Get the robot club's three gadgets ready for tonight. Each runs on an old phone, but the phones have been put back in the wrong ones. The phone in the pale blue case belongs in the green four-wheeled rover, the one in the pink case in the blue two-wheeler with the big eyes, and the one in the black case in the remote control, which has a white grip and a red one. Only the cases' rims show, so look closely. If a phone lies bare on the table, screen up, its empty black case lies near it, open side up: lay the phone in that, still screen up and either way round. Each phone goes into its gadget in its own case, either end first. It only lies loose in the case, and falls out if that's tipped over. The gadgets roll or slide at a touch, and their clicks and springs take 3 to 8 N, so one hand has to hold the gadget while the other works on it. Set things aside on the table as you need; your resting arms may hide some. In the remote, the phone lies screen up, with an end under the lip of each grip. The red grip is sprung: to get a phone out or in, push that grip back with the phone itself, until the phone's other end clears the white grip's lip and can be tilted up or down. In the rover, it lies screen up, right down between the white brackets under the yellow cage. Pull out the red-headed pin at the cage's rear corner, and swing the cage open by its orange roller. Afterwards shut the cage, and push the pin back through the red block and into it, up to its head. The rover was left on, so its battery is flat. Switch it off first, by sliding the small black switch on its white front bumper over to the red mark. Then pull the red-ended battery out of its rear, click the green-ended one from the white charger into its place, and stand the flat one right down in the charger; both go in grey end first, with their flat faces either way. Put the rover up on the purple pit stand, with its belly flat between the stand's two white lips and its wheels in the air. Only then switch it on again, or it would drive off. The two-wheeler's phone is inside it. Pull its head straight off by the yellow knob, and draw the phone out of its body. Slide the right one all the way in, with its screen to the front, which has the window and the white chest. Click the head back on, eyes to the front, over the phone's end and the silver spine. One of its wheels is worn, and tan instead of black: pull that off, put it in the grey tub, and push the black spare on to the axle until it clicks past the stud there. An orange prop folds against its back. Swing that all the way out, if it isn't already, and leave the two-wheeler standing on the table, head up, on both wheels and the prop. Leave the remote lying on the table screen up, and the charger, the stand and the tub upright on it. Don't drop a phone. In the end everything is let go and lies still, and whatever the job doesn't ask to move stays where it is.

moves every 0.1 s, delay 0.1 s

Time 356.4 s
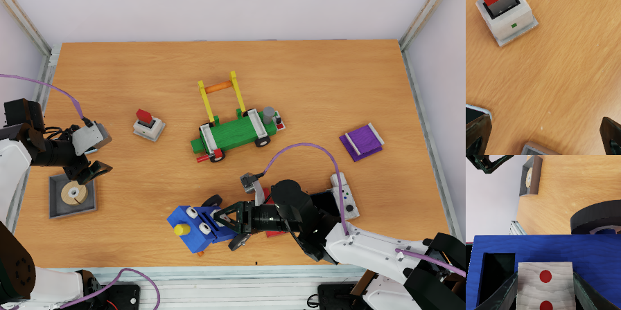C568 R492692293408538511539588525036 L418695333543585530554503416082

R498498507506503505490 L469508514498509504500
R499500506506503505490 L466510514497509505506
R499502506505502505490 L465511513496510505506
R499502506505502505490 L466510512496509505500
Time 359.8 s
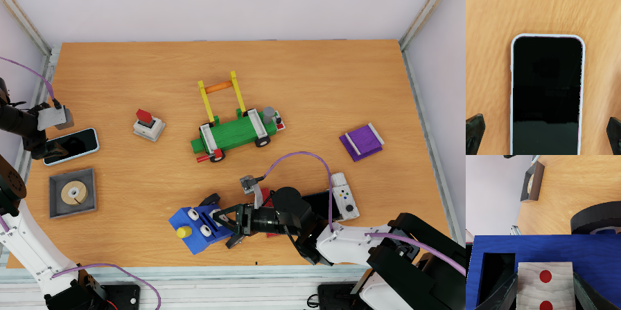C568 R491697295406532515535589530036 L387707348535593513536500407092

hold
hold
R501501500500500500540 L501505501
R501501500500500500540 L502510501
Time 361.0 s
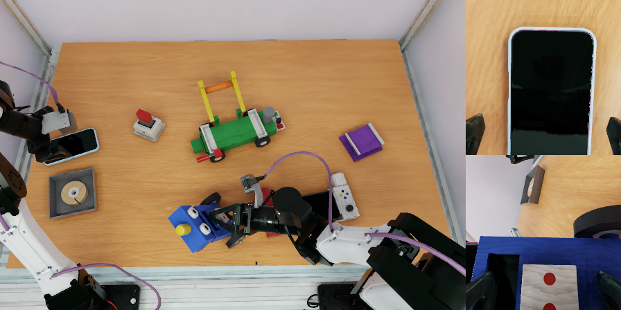C568 R491697295407532516536589530076 L387713349534593515536501407092

R539489499 L504519499
R542483506502500500500 L504519499
R528490504 L504516498
R525500506500498496489 L504512498
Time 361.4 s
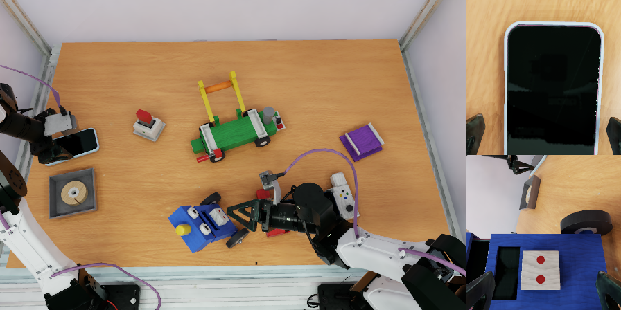C568 R504692300407531522537588530076 L387716349534593515536502407092

R525506511499498495489 L505510498
R530504520500499495492 L505509497
R522496518502499497500 L505509497
R518488518505497498491 L505509497
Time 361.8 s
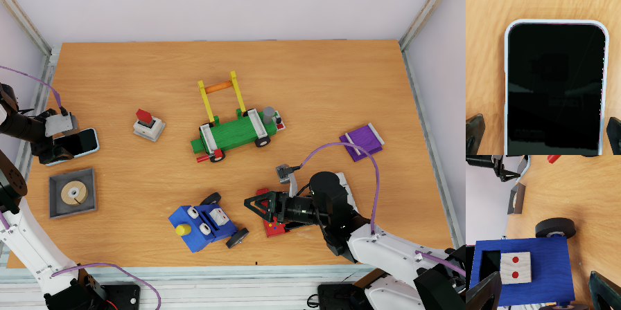C568 R513696305411538525544587525065 L387716349534593515536502407092

R518486520505497497491 L504507497
R516486517505497497494 L503505499
R519481522505500495495 L502502500
R519479520505499492500
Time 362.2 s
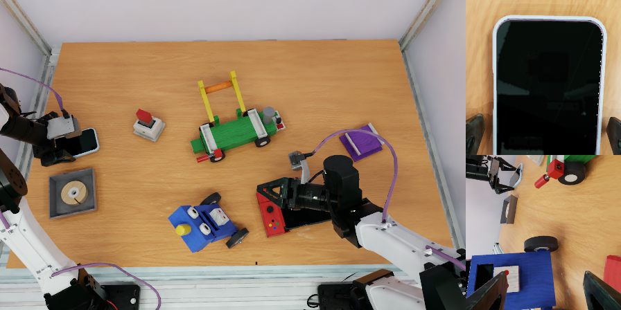C568 R519694312413541527548584527055 L387718348535593514536500407092

R515480515504499494500
R518474517504501491500
R519473514503502489500
R517474513503502489500
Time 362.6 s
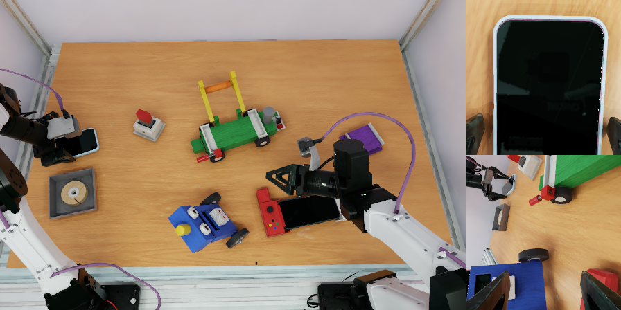C568 R524688318417547530555579529052 L387718348535593514536501407092

R519468516504504487500
R519469514503505484500
R519469514502506484500
R522465515504507482500
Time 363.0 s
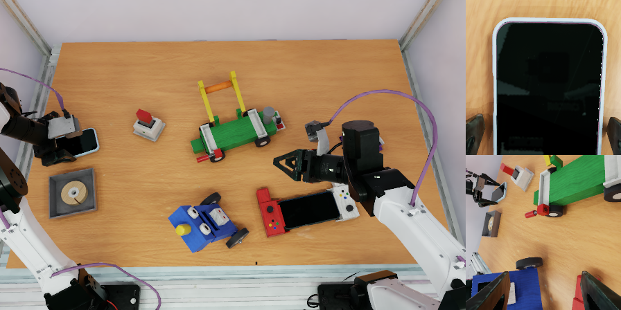C568 R529677326426556537567568530052 L387718349535593514535501406092

R524465514503508481500
R521471510502507482500
R524472512501507481500
R526476513499508478500
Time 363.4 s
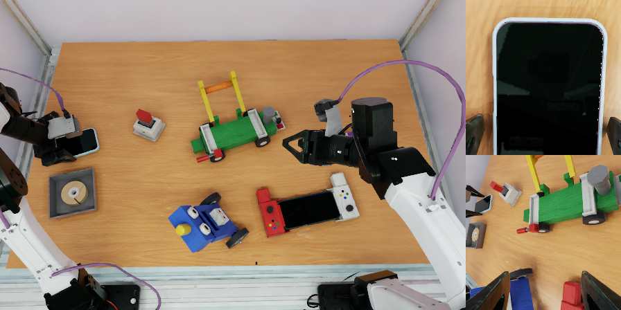C568 R533667330436563544577557529052 L387718349535593514535501406092

R530480516498508476500
R532482517498507475500
R535491513496506475500
R536497511495505474500
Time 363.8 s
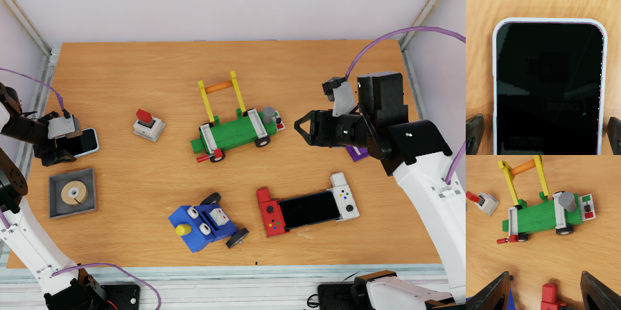C568 R540660337454575548589539524052 L387718349535593514535501406092

R537502510494504475500
R536504509494503477500
R532504508495502479500
R528504506496502482500
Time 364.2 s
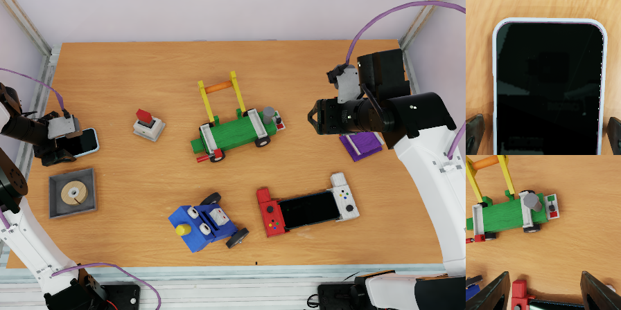C568 R549661341474586544596519520052 L387718349535593514535501406092

R523501504497502485500
R520499504498502488500
R518498504498502490500
R516497505499501491500
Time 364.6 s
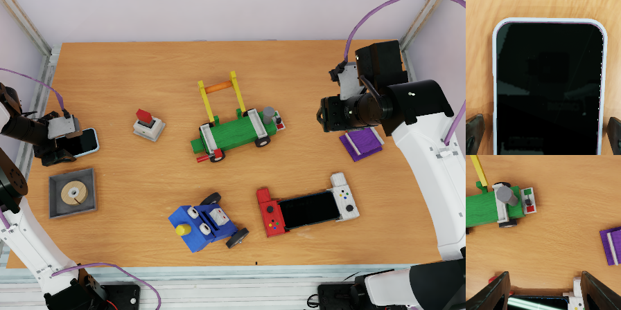C568 R554662343483589542598509519052 L387718349535593514535501406092

R515497505499501491500
R515497505499501492500
R513497504499502493500
R510496502500502495500
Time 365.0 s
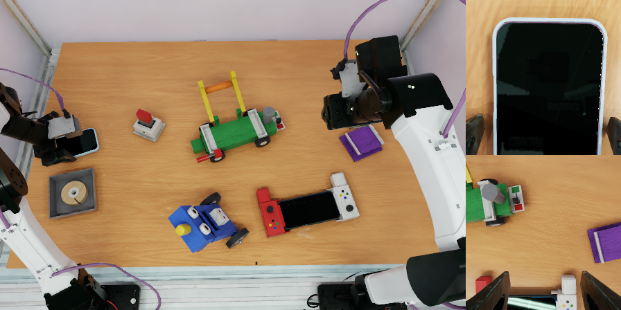C568 R556663344489591541598504519052 L387718349535593514535501406092

R507496501500502496500
R505495500
R504495501
R504494501
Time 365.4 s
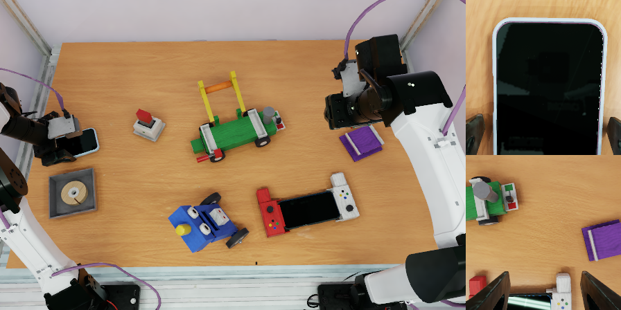C568 R557662344491591541598502519052 L387718349535593514535501406092

R503495501
R502498501
hold
hold
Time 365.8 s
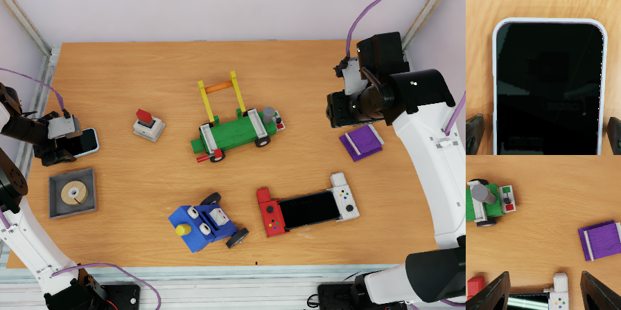C568 R558662344492591541598501518052 L387718349535593514535501406092

hold
hold
hold
L500500500500500500469
